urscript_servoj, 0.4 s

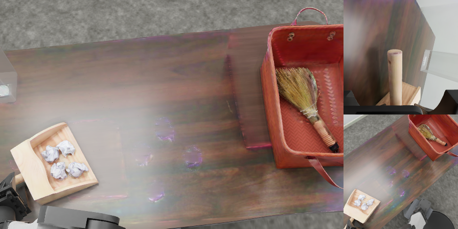R joints 59 109 54 4 45 -51, 320 255 58, 84 2 -55, 55 4 84, 48. Camera -55 8 1050, 36 -16 -92, -41 -91 0
servoj([1.0311, 1.8988, 0.9492, 0.0663, 0.7794, -0.8867])
rq_move(90)

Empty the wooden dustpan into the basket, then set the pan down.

servoj([0.9961, 1.9744, 0.9873, 0.1167, 0.7313, -0.9174])
rq_move(89)
